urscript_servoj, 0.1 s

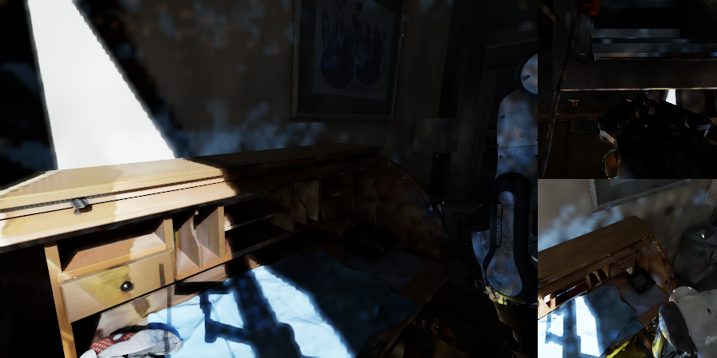R joints 3 20 -28 -170 -2 167 -22, 149 -132 144, -39 1 -92, 0 100 1, 7. Camera 170 671 722, 75 -63 -22, -65 -76 -1
servoj([0.0444, 0.3404, -0.4900, -2.9640, -0.0427, 2.9182, -0.3898])
rq_move(234)

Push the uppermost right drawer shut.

servoj([0.0410, 0.3624, -0.4868, -2.9454, -0.0441, 2.9146, -0.3884])
rq_move(233)
